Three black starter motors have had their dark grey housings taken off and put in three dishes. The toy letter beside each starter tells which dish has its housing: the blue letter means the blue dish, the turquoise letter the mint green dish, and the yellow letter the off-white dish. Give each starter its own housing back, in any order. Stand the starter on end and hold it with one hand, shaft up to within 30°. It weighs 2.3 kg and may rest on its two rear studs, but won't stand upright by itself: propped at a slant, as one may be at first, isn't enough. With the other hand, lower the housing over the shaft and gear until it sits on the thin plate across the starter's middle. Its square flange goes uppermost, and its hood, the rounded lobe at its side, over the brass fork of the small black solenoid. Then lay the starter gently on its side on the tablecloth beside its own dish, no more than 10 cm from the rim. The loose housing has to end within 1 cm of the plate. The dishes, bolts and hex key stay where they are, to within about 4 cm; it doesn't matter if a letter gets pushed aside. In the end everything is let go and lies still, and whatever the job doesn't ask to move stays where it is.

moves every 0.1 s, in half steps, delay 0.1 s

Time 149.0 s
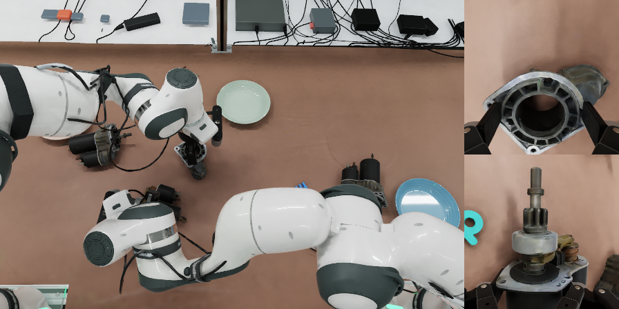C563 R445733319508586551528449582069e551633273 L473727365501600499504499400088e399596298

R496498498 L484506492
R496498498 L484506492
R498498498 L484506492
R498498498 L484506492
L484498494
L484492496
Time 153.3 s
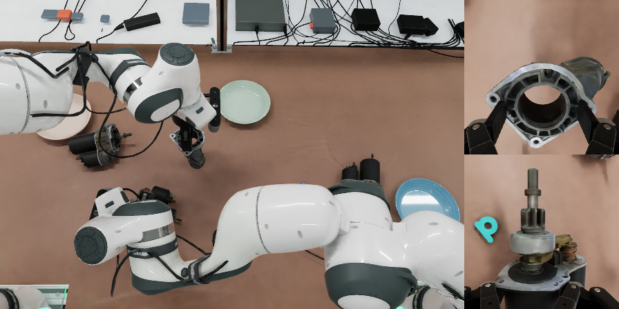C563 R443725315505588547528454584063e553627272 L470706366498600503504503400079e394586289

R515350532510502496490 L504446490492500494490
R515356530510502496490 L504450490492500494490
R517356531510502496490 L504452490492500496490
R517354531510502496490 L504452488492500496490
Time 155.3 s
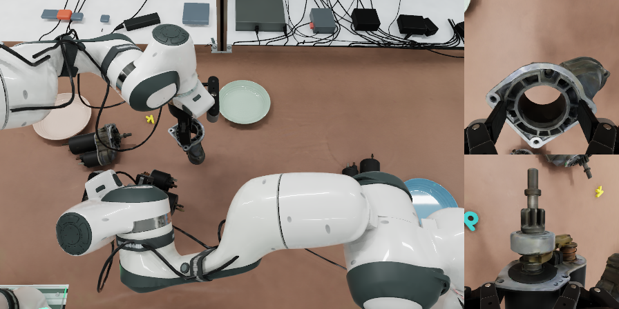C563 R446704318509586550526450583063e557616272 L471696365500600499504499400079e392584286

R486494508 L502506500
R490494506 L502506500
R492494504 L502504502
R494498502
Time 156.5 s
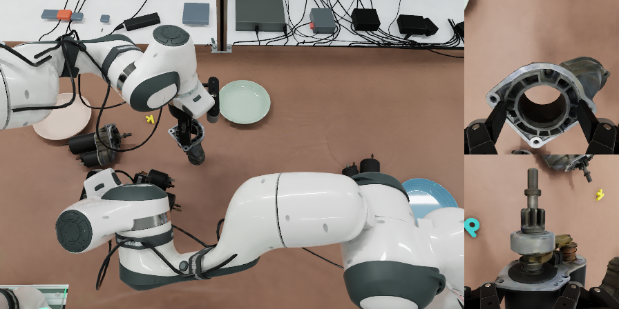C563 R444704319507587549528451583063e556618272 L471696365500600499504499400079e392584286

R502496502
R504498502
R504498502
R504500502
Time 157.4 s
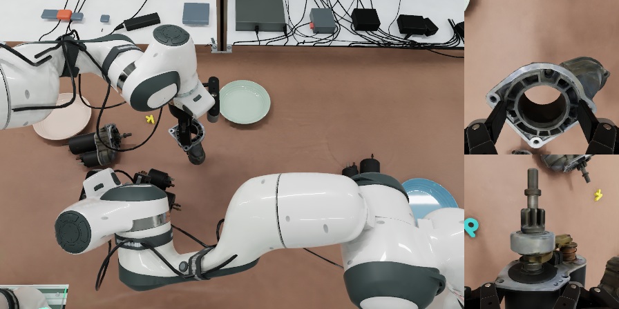C563 R444703319507586550528450582063e556618272 L471696365500600499504499400079e392584287

R508490516514510514490 L500476500500488498490
R513486524521514523490 L500464500500480498490
R519480531527516529490 L498448498500470498490
R529474535531518531490 L494436496498464498490
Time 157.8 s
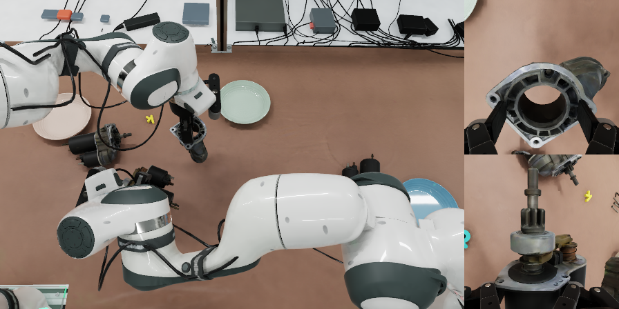C563 R443703322504583556538447576063e556616272 L472695366502600499508499400079e392584286

R539468535533520533490 L488416494498456498490
R543464537533520533490 L486402492498450498490
R545464537533520535490 L484384492498442498490
R545464535533518533490 L484374490496436496490
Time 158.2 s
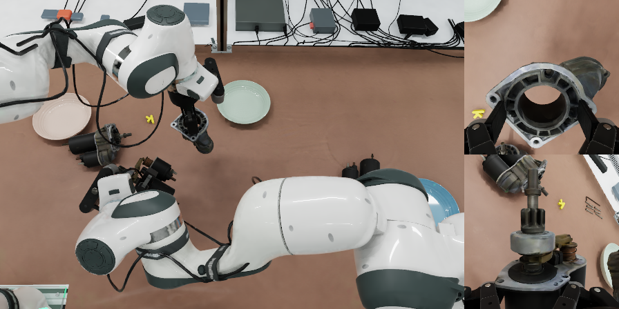C563 R444699328498572569556444561063e559611270 L474685367506600499528498404079e391582284

R543466535533518533490 L484368490496432496490
R543468535531518533490 L486366490496430496490
R541468537531518533490 L486368492496428496490
R539470537531518533490 L490370492496428494490
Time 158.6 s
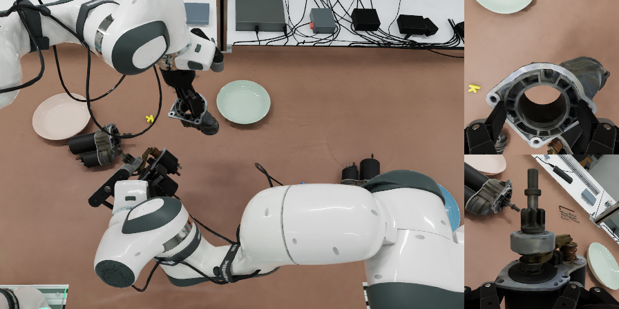C563 R447695333494558581573447543063e560607267 L474666368509600500557495418079e388579279

R541468539533520533490 L490374492496428494490
R543466541535520531490 L490378492496430494490
R545466541535522529490 L486390488494434494490
R543466543535522529490 L482402483494438494490
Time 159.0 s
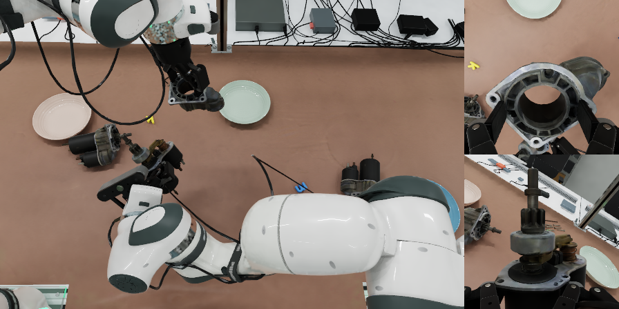C563 R450691339494543590587458526063e560607264 L475648368513599503581491442079e387576275

R541470545535522527490 L473420475494442496490
R537474547537522527490 L463434467496444496490
R537478549539524527490 L451450451496446496490
R532478551539524527490 L442464438496448496490
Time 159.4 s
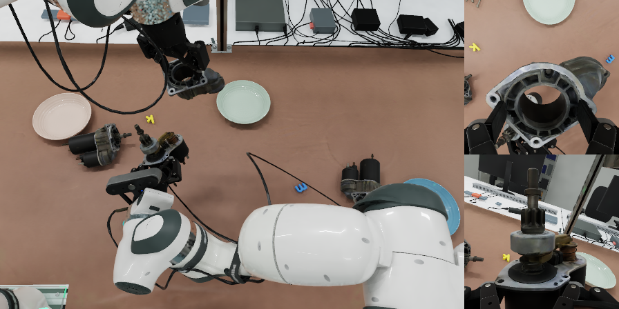C563 R454686344499528596596473509063e558608261 L474636367516599506593487467079e385574271

R526478551539524525490 L430484426496454498490
R522478551539524523490 L422500418498458498490
R519478547535520519490 L426508424500464498490
R517480543532518515490 L430512430500468498490
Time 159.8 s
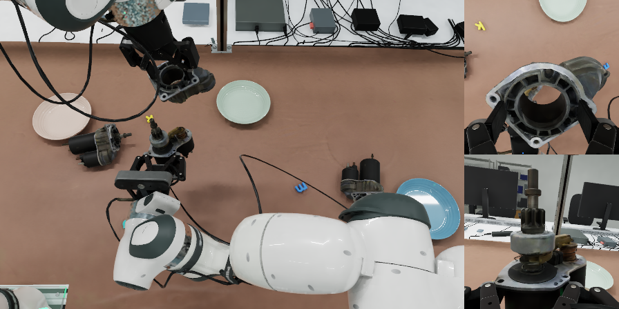C563 R458683349508514599599491493063e555614260 L468632359516598506598485486079e380571263

R513486536526514509490 L438512440502472498490
R513488530522510503490 L445512450502474496490
R513492524518506497490 L455510463502478496490
R513494520514504492490 L461508469502482498490
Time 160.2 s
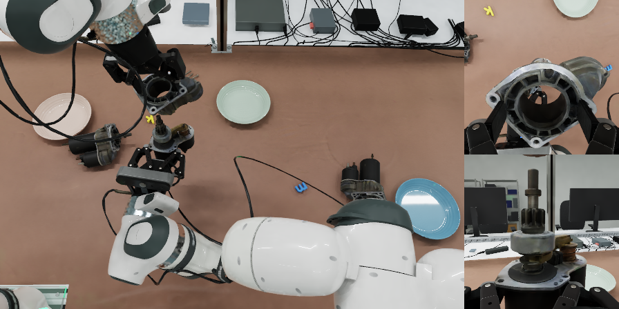C563 R458681352514506599599503486063e552619260 L462633352516598508599484496079e375568254

R513496518512504488490 L467514479502486498490
R515496518510502488490 L474518485502488498490
R515498518510502486490 L478528489502490498490
R517498519510502486490 L480536489502490498490
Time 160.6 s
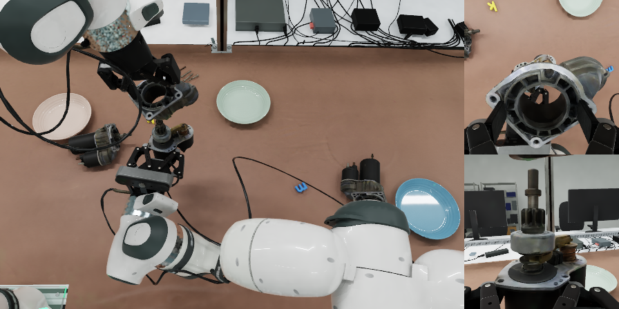C563 R458681352514505599599504485063e552621260 L460635350516598508599484500079e374568251

R516500516508502486490 L480542489502490498490
R512502512506502488490 L482546489502492498490
R506500506502500492490 L482546489502492498490
L484544490502492500490
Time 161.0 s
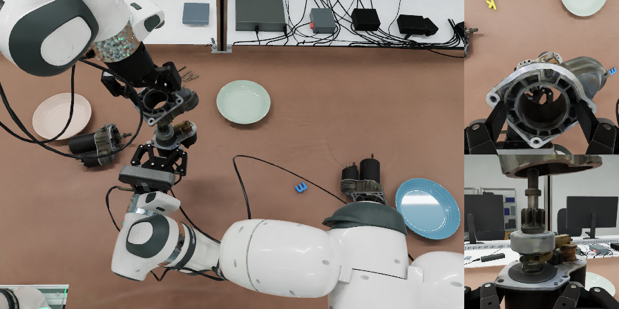C563 R460681354516500599599501484063e551622259 L460641350517598508599483500079e374568251

R498496498 L484538490502494500490
R498496496 L486532490502494500490
R500496498 L488520490502494498490
R502496500 L488512492502494498490
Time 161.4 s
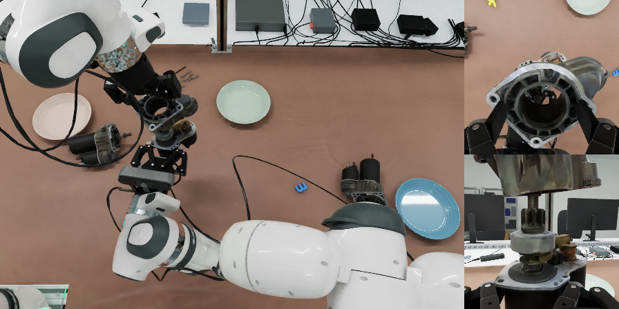C563 R459681354515500599599499485063e551623259 L459646350516598508599483501079e374568251

R504496502 L490506492502494498490
R504496502 L488504492
R504498502 L488504492
L488502490
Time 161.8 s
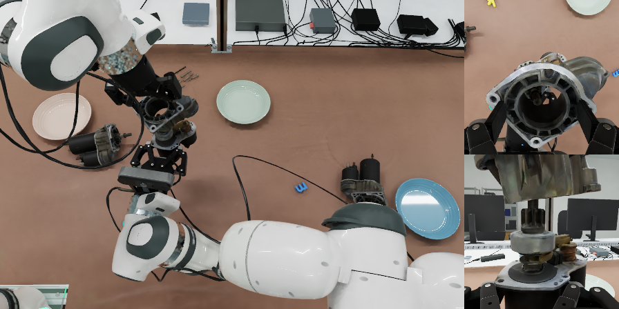C563 R459681354515499599599500485063e551622259 L459647350517598509599483501079e374568251

R504502500 L488500490
R504504500 L490496492
R504504500 L492496496
R504504500 L496498500
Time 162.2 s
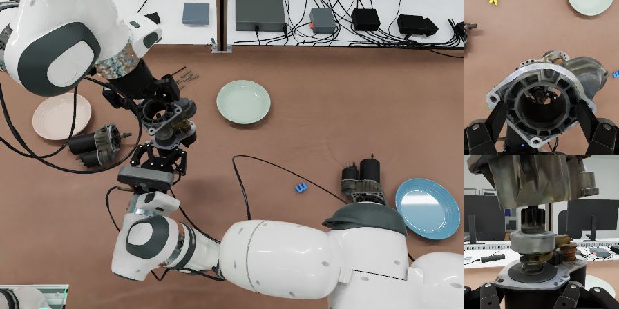C563 R459680354515499599599500485063e551622259 L458647349517598509598483503079e373568249

R504504500
R504504500 L504502504
R504504500 L504502504
R504504500 L506502502
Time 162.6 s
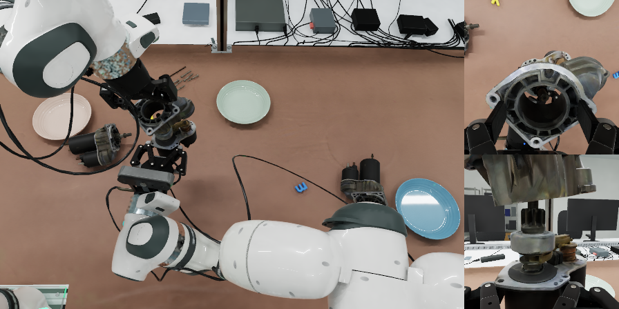C563 R459680354515499599599500485063e551622259 L457647349517598510598483504079e372568248

L504502502
L504502504
L504502504
L504502504
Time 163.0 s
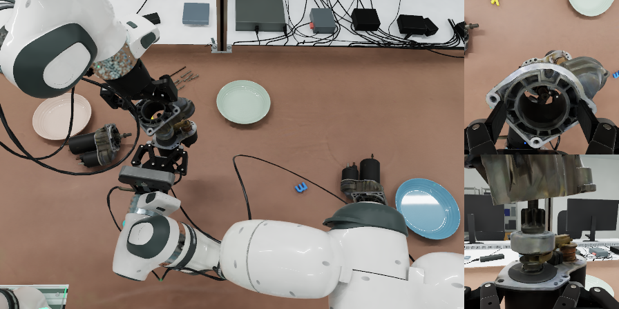C563 R460680354515499599599499485063e551622259 L458647348517598510598483504079e372568248

L504502504
R498504500 L504502504
L504502504
L504502504
L504500504
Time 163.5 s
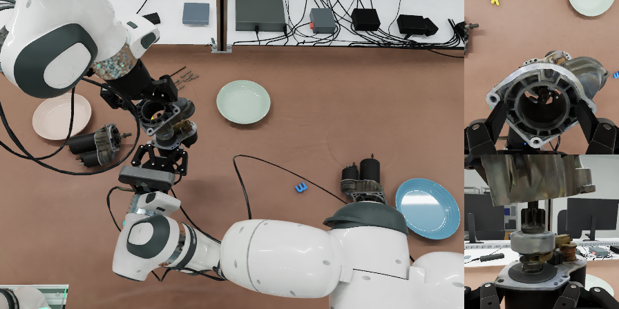C563 R460680354515500599599499485063e551622259 L458647349517598510598483504079e372568248

L504498502
L502496502
L502496502
L502496502
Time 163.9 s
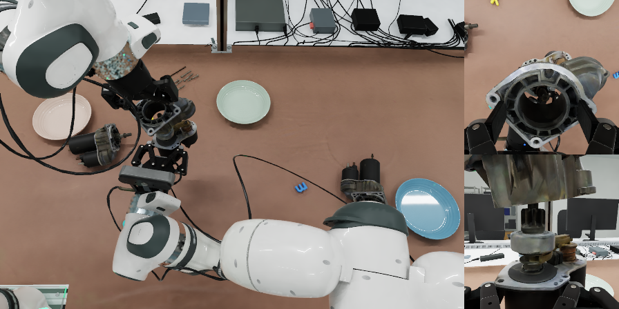C563 R460680354515500599599499485063e551622259 L458647349517598510598483504079e372568248

hold
hold
hold
hold
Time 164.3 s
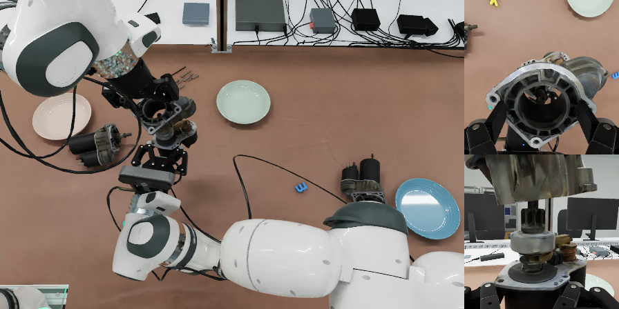C563 R460681354515500599599499485063e551622259 L458647349517598510598482504079e373568249

hold
L498500498
L494502494500496500490
L492504492500492500490
L486510488500482498490
L480516483500474498490
L479526481500478498490
L477532481502482498490
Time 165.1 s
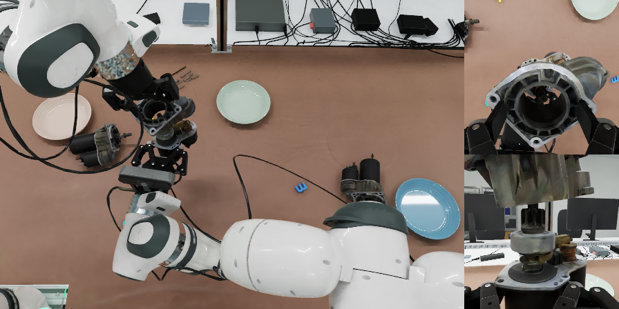C563 R460681354515500599599499485063e551622259 L458648349517598510598482511079e373568249

L476534483504490498490
L478534483504494498490
L480530483504496498490
L482526485504496498490
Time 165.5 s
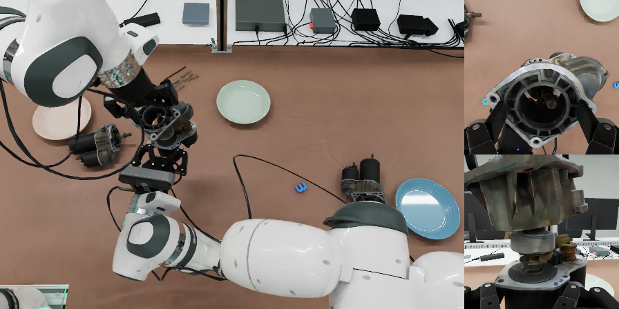C563 R460681354515500599599499485063e551622259 L457653348516598509597482516079e373568249

L490520490506496496490
L496514494506496496490
L502510496506498498490
L506508498
